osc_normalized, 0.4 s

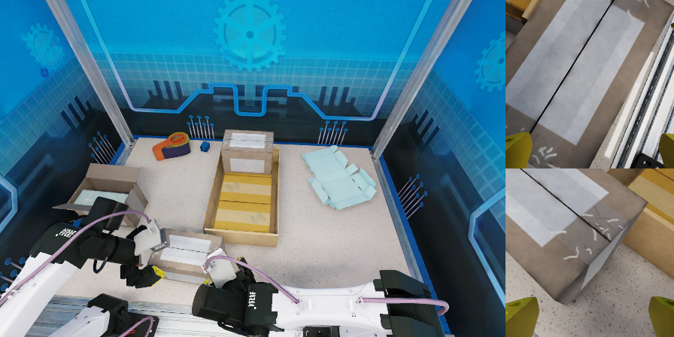R 123 23 131, 64 39 -66, 60 -79 11, 75. L 139 196 166, 17 -53 -83, -90 -42 9, 85. Camera -83 -67 818, 65 4 -76, 6 -100 0

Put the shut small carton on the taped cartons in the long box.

[0.027, 0.030, -0.189, 0.053, -0.038, 0.072, -0.96, -0.068, 0.176, -0.145, -0.056, -0.116, 0.285, -0.99]
